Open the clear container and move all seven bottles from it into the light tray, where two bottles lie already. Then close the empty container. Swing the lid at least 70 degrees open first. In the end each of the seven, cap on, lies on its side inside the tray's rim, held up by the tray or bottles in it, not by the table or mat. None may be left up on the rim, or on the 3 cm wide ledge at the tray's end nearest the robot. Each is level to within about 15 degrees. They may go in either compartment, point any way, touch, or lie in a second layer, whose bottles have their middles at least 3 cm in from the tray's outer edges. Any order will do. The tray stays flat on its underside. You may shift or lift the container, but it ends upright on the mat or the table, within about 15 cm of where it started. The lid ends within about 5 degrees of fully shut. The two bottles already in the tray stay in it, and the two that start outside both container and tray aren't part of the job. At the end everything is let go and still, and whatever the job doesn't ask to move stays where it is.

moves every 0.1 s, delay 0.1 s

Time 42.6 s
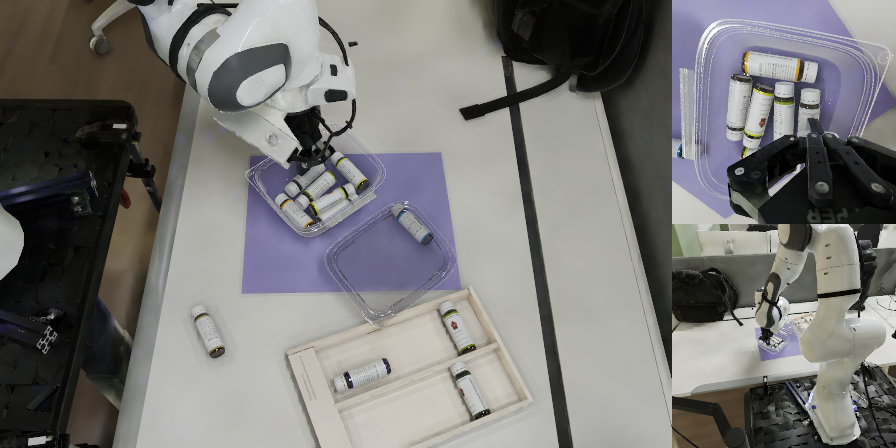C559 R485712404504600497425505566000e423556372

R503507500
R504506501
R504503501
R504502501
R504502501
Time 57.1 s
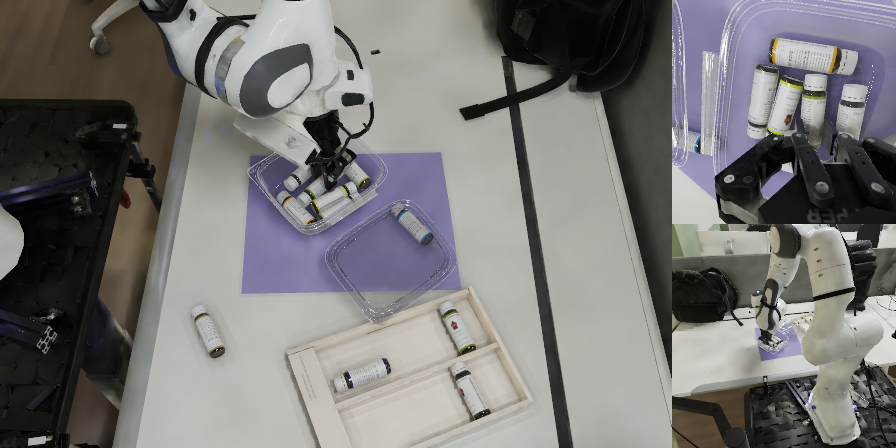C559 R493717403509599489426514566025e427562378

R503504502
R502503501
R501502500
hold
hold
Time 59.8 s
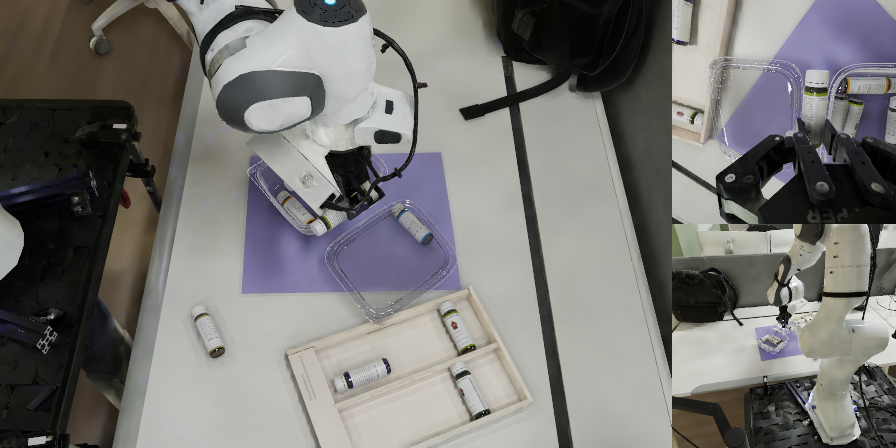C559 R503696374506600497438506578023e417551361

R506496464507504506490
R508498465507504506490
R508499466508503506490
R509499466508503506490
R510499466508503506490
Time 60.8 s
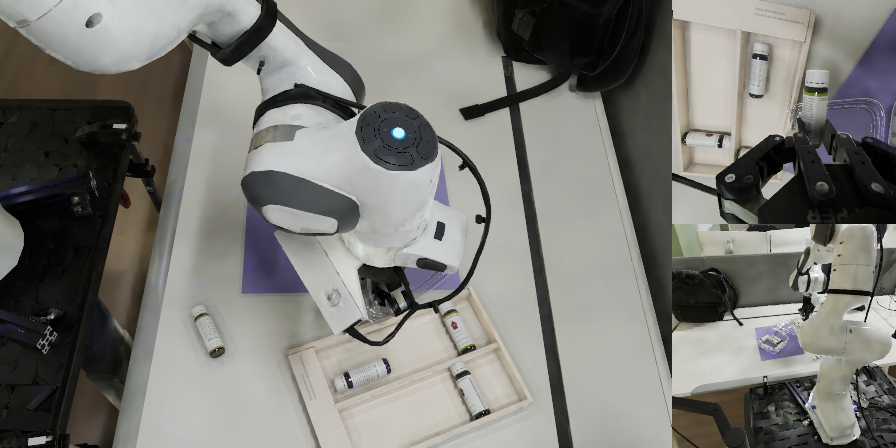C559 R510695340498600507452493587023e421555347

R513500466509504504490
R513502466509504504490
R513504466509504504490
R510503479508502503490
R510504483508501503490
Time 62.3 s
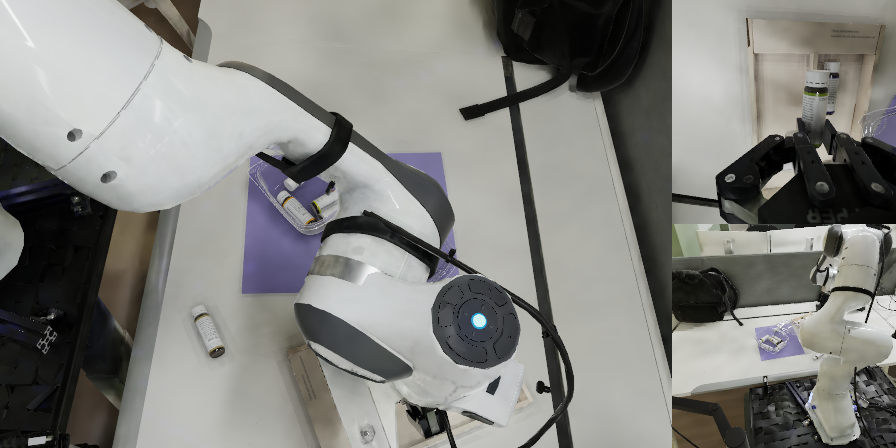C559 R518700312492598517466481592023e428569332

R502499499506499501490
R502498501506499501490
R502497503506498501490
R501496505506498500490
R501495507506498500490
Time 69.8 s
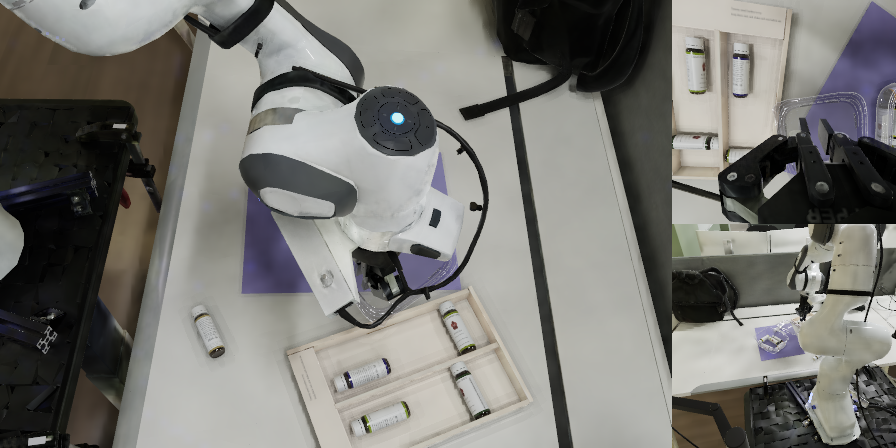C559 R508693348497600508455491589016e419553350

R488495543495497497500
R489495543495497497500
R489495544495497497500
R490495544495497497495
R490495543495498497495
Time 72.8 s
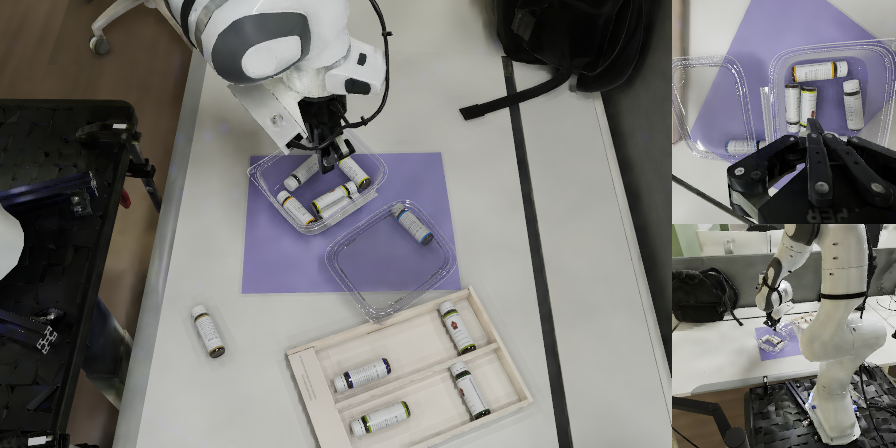C559 R495696393505599491446510583000e414549369

R503500500
hold
hold
R498499499
R498499499
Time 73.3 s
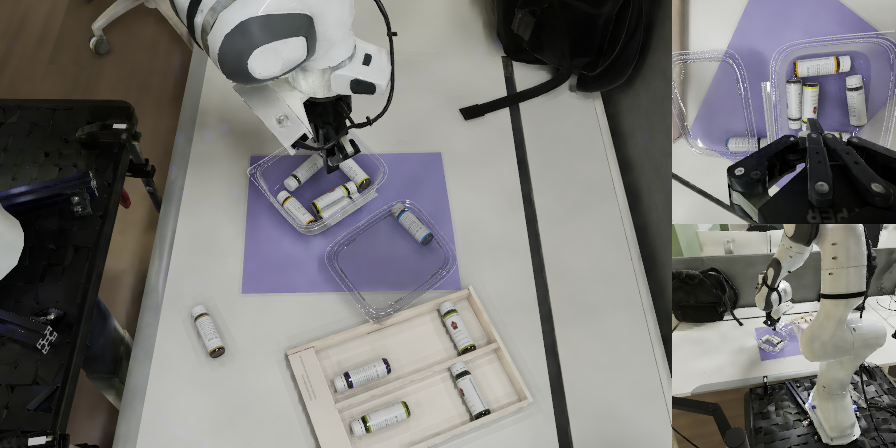C559 R496696393506599492446510583000e415550370

R498499499
R498499499
R498499499
R498499499
R498499499
R499507500
R500515501499499500500
R502526502499498500500
R504534504500497500500
R507530505
R509529504
R510525503
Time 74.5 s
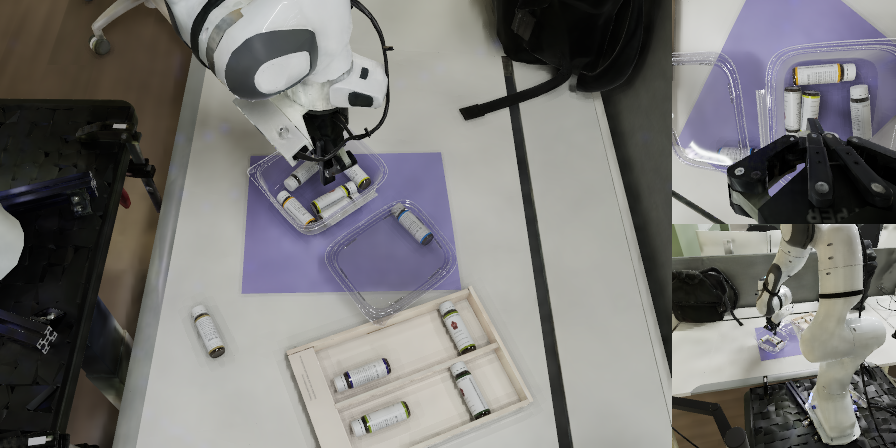C559 R495704393504599489443511582000e420553371

R510522503502500498500
R509519504502500498500
R508517504502500498500
R508512504502500498500
R506510503502500498500
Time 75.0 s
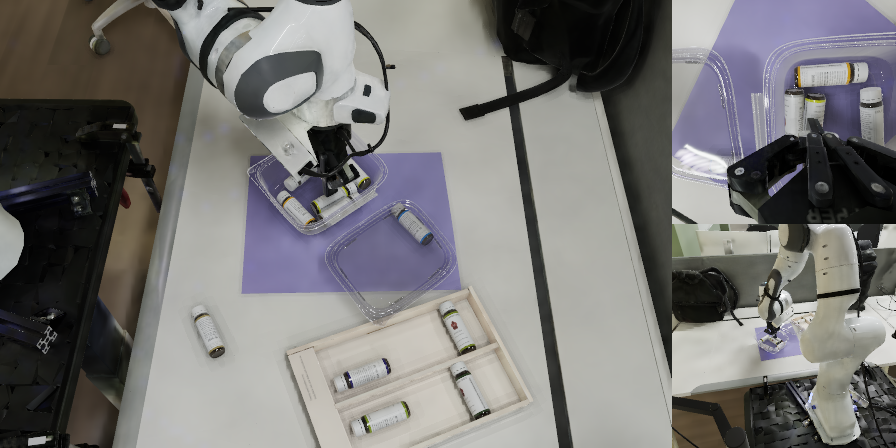C559 R496710392504599490443511581000e424557371

R504510502502501497500
R504508502502501497500
R501508501
R498508501
R498507500
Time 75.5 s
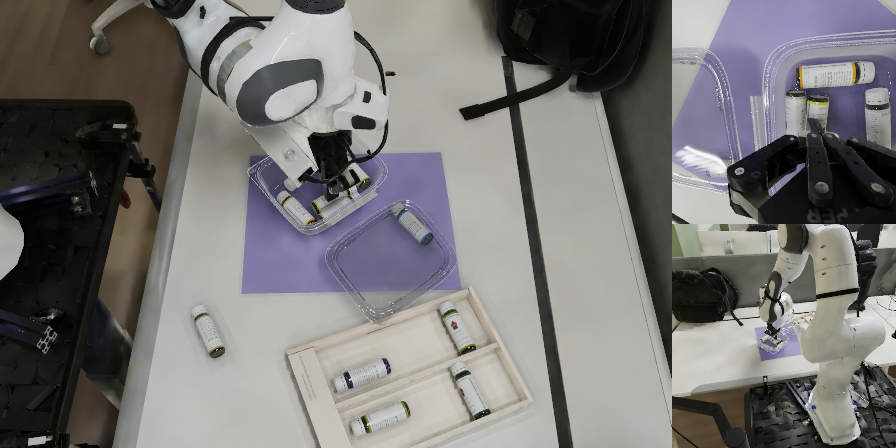C559 R496713392504599490443511582000e426559372

R498506501
R498504502
R498503502
R498502503
R498502503
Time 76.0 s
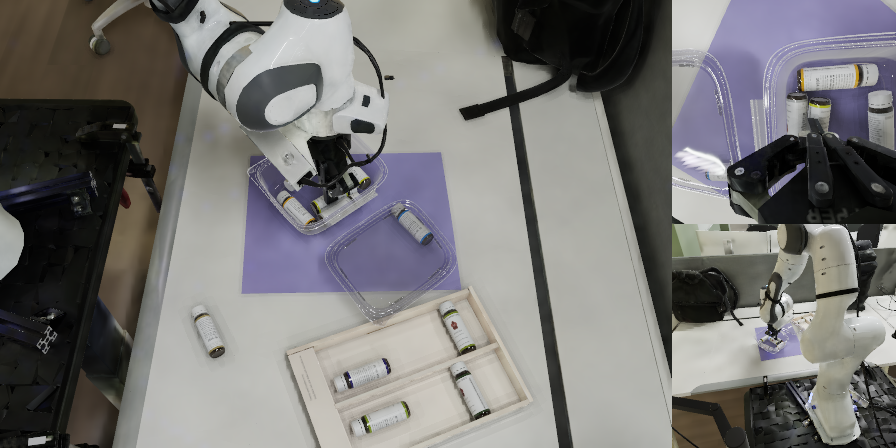C559 R496714391505599490444511582000e426559372

R498502502
R498502502
R498502502
R498502502
R498502502
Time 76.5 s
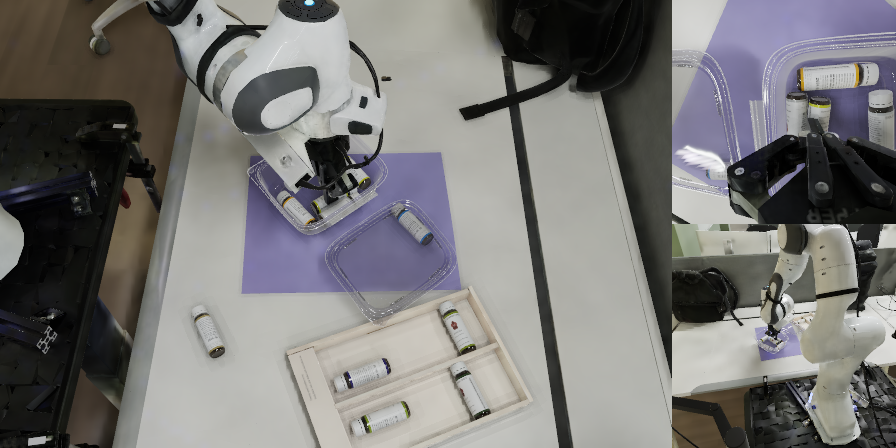C559 R496714391506599491444511582000e426559372

R498502502
R498502502
R498502502
R495502505
R492502507
R489503509
R487503510
R486503509
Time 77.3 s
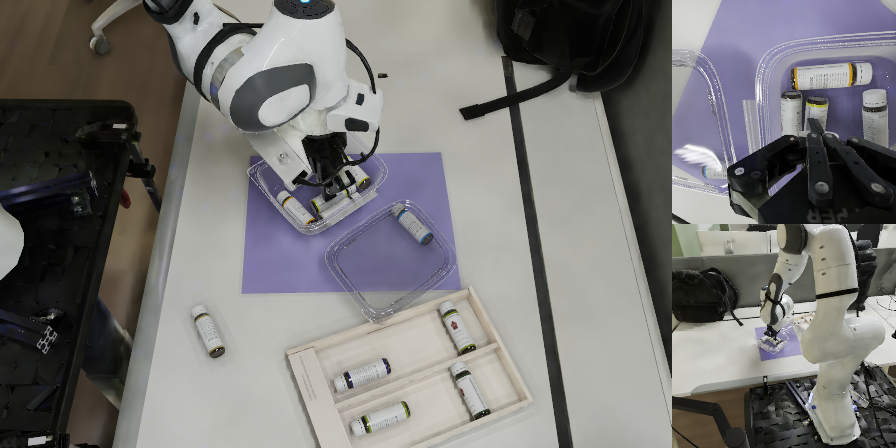C559 R495714393507599492444511582000e426559372

R486503507
R486503505
R486503504
R485503503
R484503503
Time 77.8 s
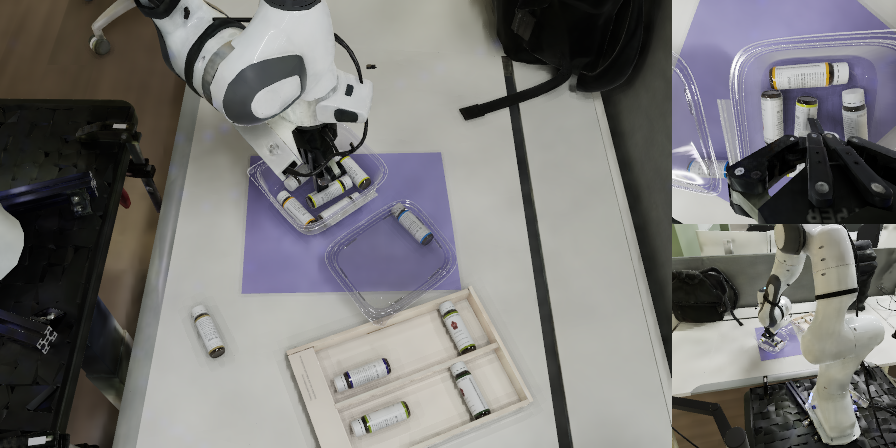C559 R492714398508599492444511582000e425558374

R486503500
R489502497
R492492494
R495482493
R500478492500500503515
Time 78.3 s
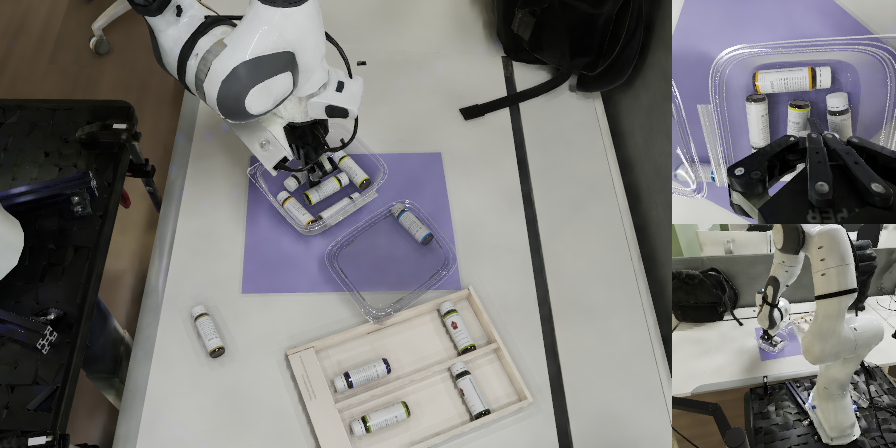C559 R489715400507599493444510582000e424558375

R505475492502500504515
R508481492504500506537
R509488492505499506528
R510495494505498506524
R510498496504498506519
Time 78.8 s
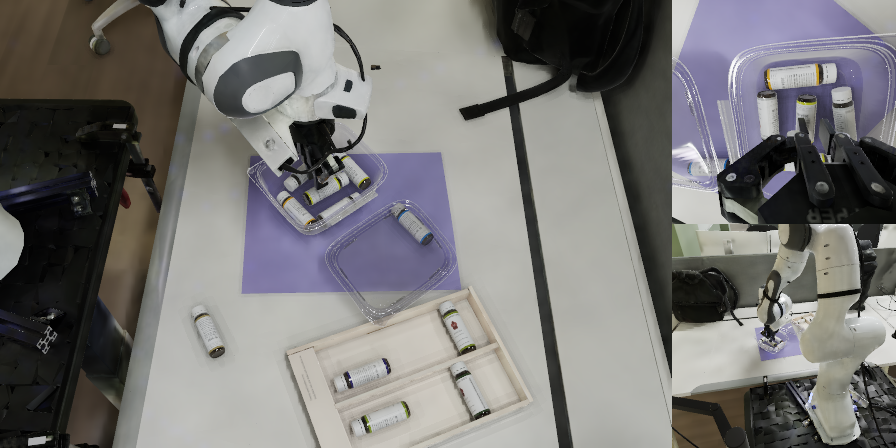C559 R491710398505600496445506583025e423556371

R508500500503498506510
R506503502502498505500
R505506503502498504500
R504508503502498504500
R504506503502498504500
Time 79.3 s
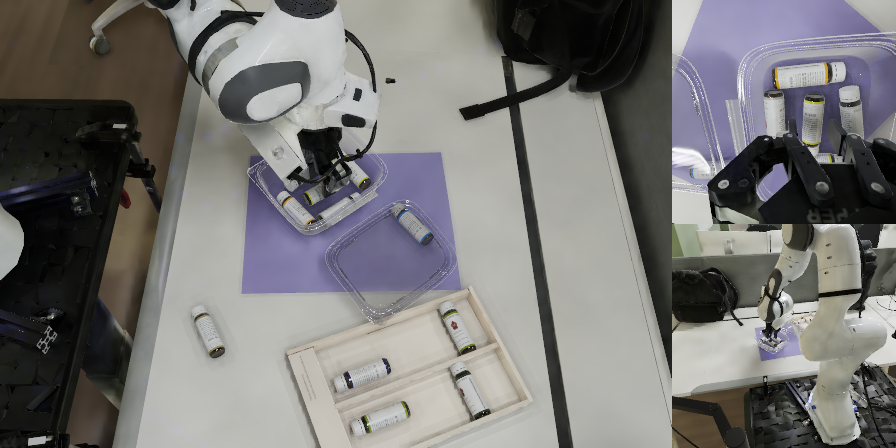C559 R492711396503600498445503583040e424557369

R505503503501498503500
R506501503501498503500
R506499502501498502500
R505498502501498502500
R505498502501498502500
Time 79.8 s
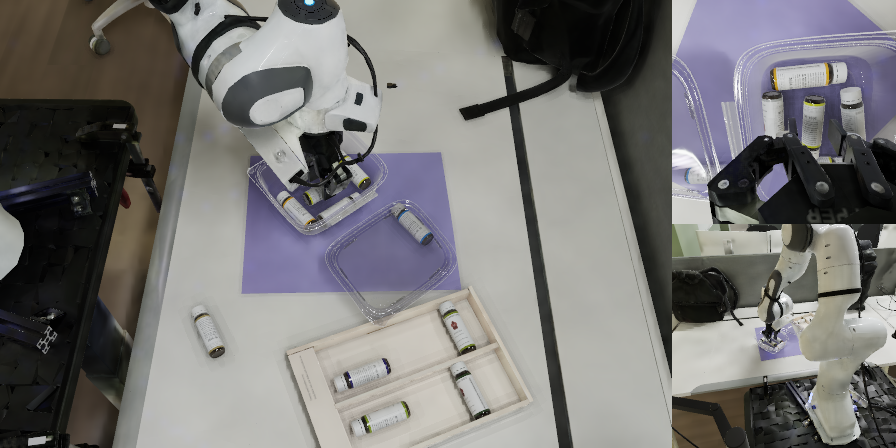C559 R492713397502600499444502583040e426558369

R503499502501499503500
R502499501
hold
hold
hold
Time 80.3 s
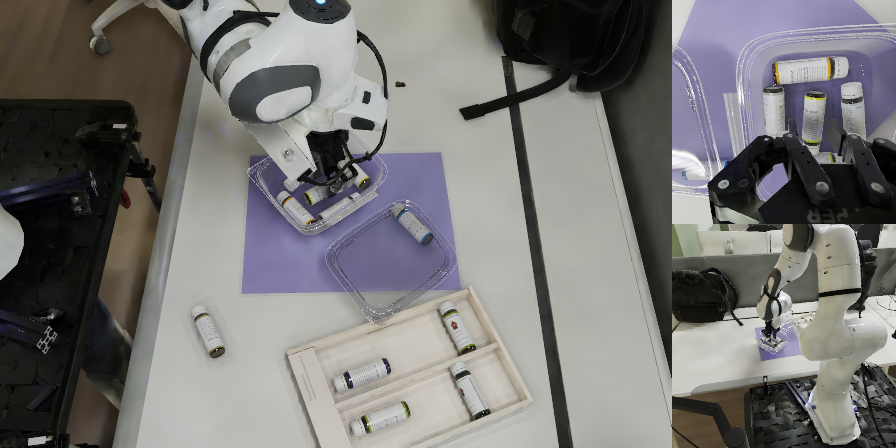C559 R494712397500600500443500582040e426559368

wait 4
R498502501
R497504503500499499500
R497507503
R497509503
R498511503
R500512502
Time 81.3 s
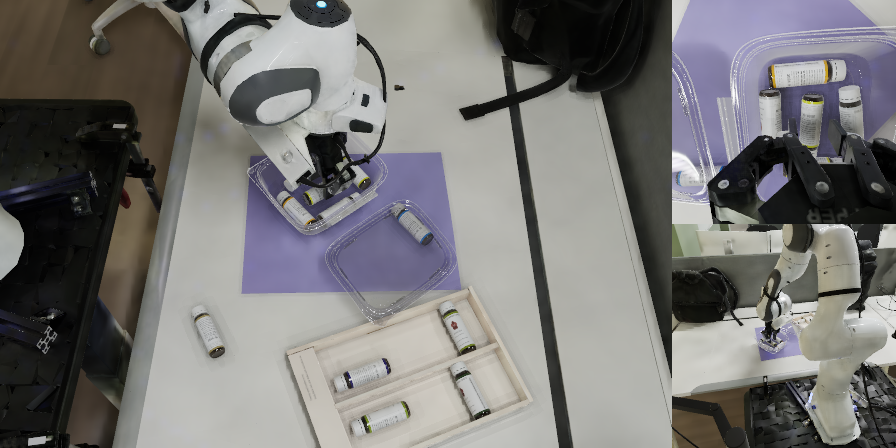C559 R492714398498600500443499582040e427560368

R502510502
R504511501
R506511500500500497500
R506510500499500497500
R507508499499499497500
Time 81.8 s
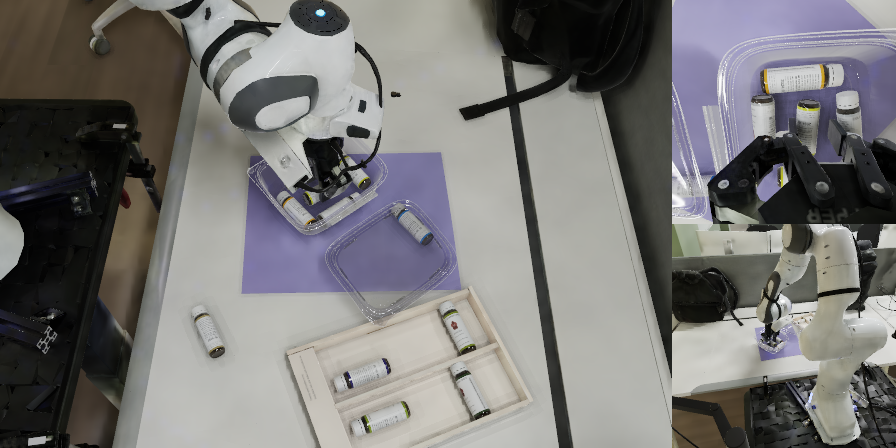C559 R491717398497600501443498582040e429561368

R507505499499499496500
R506504499499499496500
R506503499499499496500
R505503499499500497500
R504502499
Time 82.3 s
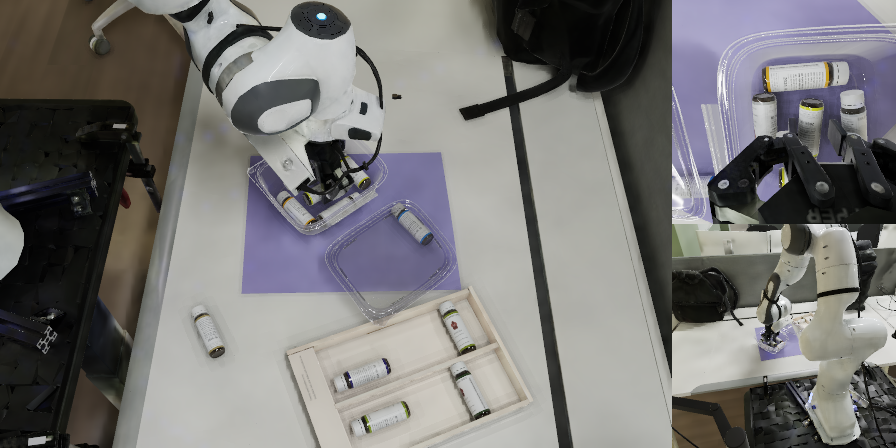C559 R492718398498600500442499582040e430562368

R502501500
hold
hold
hold
hold
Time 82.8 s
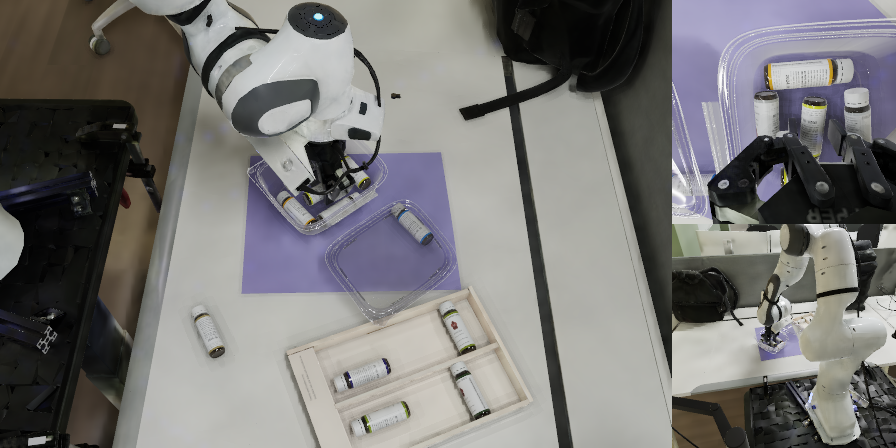C559 R492719398500600500443500582040e430563369

hold
R500500500500500500461
R500499500500500500461
R500499500500500500463
R500499500500500500473
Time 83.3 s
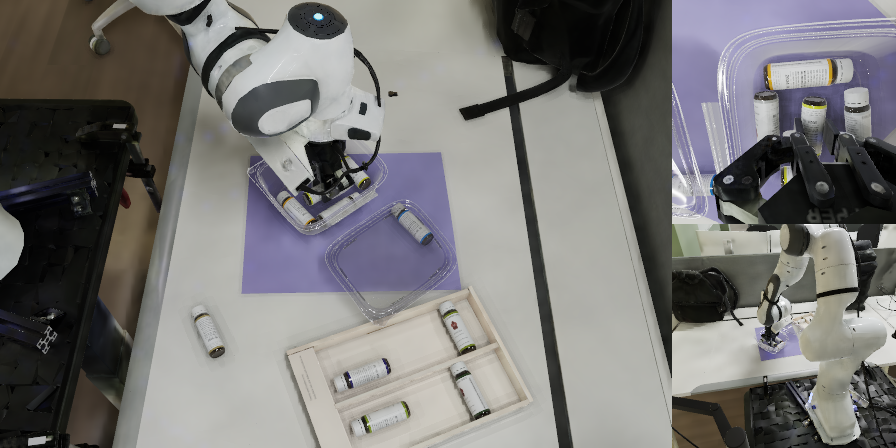C559 R493719398500600500443500582025e430563369

R500491500500499500477
R500483500500499500478
R499467499500499500478
R498453499
R496441495
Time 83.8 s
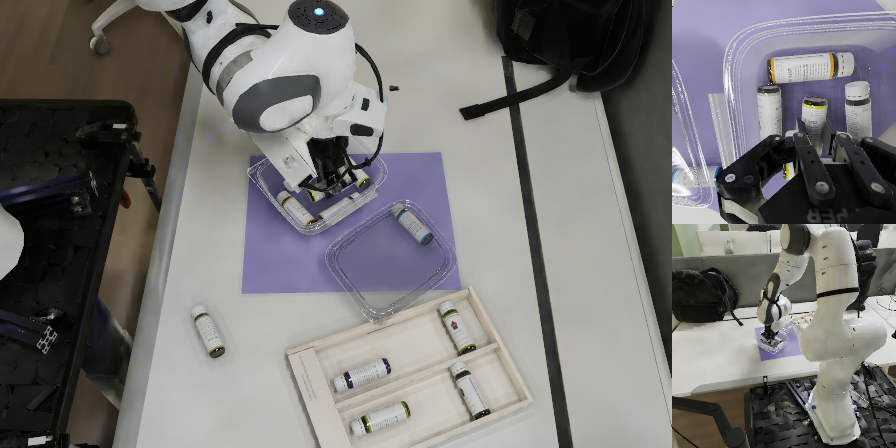C559 R494716399501600500443501582023e428561369

R494435491
R495444479499500502490
R497457469497501501490
R500474462497502501490
R502487459497502501490
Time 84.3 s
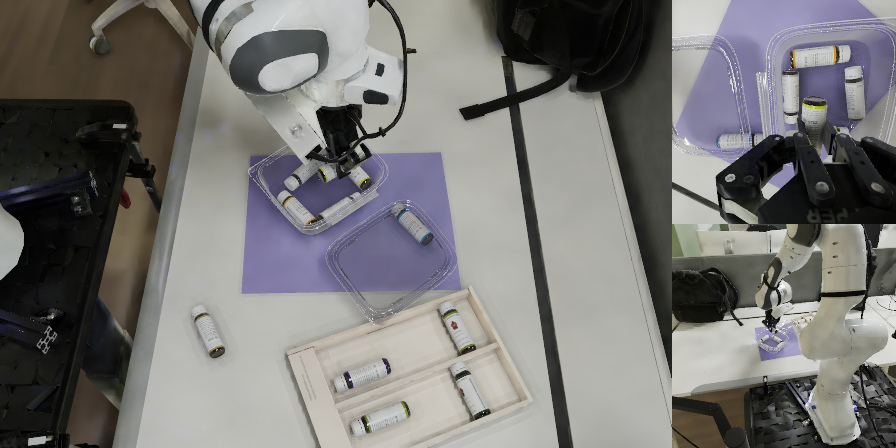C559 R499698394504600498445504584023e419552366

R505494456497502502490
R509496455496502501490
R513495455496502501490
R516495456496501501490
R518496457496501501490
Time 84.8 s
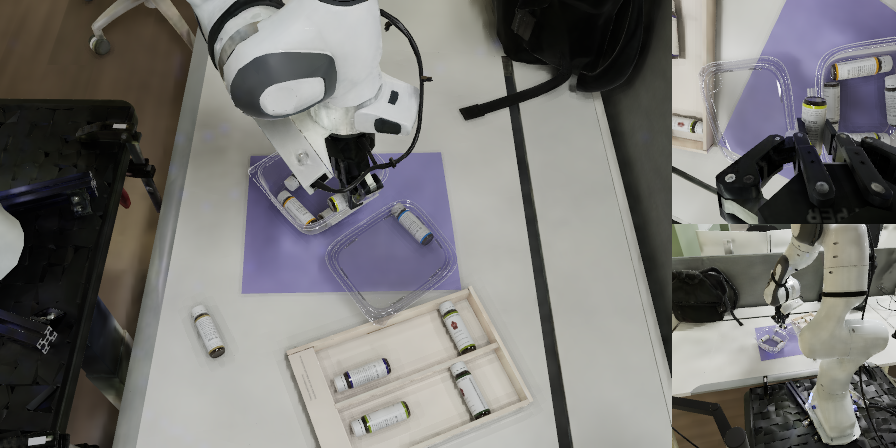C559 R504696378505600494451508587023e418552363

R519498458496501501490
R519500458496501501490
R519501458496502501490
R520501458496502501490
R520501458496502501490
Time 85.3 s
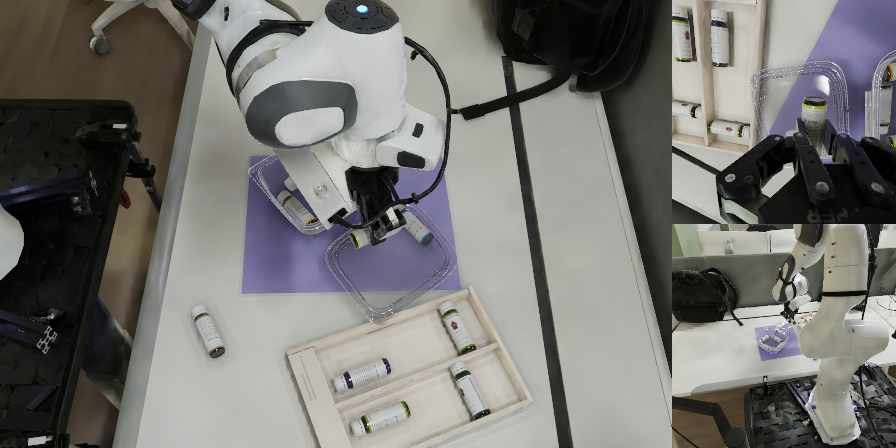C559 R512695362508599488456514589023e420553360

R520501458496502501490
R520502458496502502490
R521504458496502502490
R521506459496502501490
R515506471498501502490
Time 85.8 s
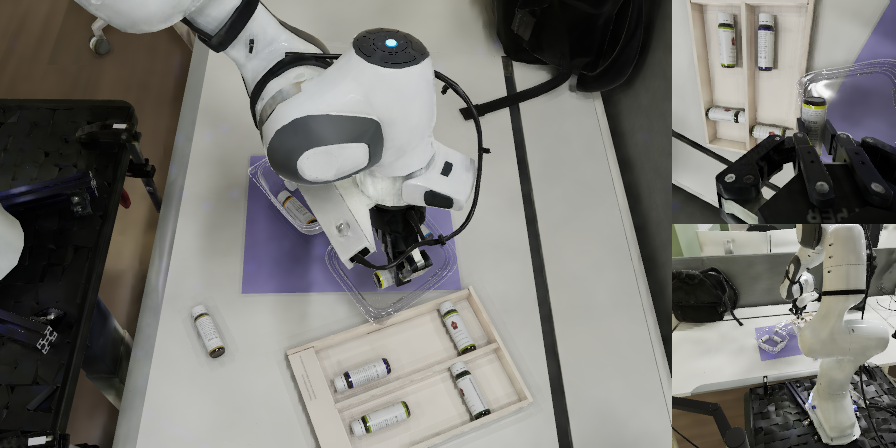C559 R520695347509598483461519590023e424556357

R513507474498501502490
R512507477498501502490
R511507477
R508505482
R506505484499500502490
